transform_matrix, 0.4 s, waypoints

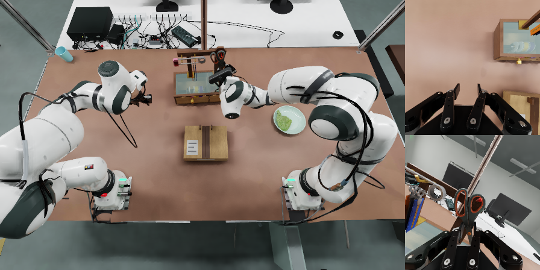R 624 -96 239, 99 8 -11, 12 -86 50, 30. L 386 333 219, 21 1 -98, 7 -100 0, 50. Camera -110 8 1027, 37 1 -93, 0 -100 -1
right matrix: 0.059 0.123 0.991 0.624 0.512 -0.856 0.075 -0.096 0.857 0.503 -0.114 0.239; gripper: 0.030
left matrix: 0.974 0.069 0.214 0.386 0.068 -0.998 0.014 0.333 0.215 0.001 -0.977 0.219; gripper: 0.050

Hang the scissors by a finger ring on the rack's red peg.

right matrix: 0.066 0.121 0.990 0.624 0.510 -0.857 0.071 -0.096 0.857 0.501 -0.119 0.239; gripper: 0.052
left matrix: 0.975 0.074 0.207 0.397 0.072 -0.997 0.017 0.307 0.208 -0.002 -0.978 0.210
